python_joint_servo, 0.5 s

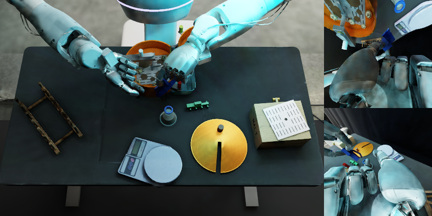R joints 86 -58 -5 106 95 -45 -14, 449 -59 210, 64 76 -11, 63 -44 64, 25, tips -46 -79 198, -43 -113 199, -24 -78 97, -3 -79 92, 16 -86 82. L joints 84 -55 -7 118 -106 -4 -21, 418 19 219, 23 -40 -89, 86 -34 38, 9, tips -40 88 190, -40 106 190, -24 80 99, -4 81 93, 15 86 83. Camera 988 7 1223, -43 1 -91, 2 100 0
right.servo_j([1.504, -1.012, -0.092, 1.854, 1.653, -0.782, -0.252])
right.gripper.move(0.025)
right.move_thumb(-0.046, -0.079, 0.198)
right.move_index(-0.043, -0.113, 0.199)
right.move_middle(-0.024, -0.078, 0.097)
right.move_ring(-0.003, -0.079, 0.092)
right.move_little(0.016, -0.086, 0.082)
left.servo_j([1.470, -0.961, -0.129, 2.068, -1.845, -0.070, -0.368])
left.gripper.move(0.009)
left.move_thumb(-0.040, 0.088, 0.190)
left.move_index(-0.040, 0.106, 0.190)
left.move_middle(-0.024, 0.080, 0.099)
left.move_ring(-0.004, 0.081, 0.093)
left.move_little(0.015, 0.086, 0.083)

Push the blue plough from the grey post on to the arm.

right.servo_j([1.529, -1.124, -0.232, 1.929, 0.875, -0.329, -0.430])
right.gripper.move(0.028)
right.move_thumb(-0.046, -0.080, 0.198)
left.servo_j([1.134, -1.257, -0.189, 2.131, -1.438, -0.568, 0.099])
left.gripper.move(0.000)
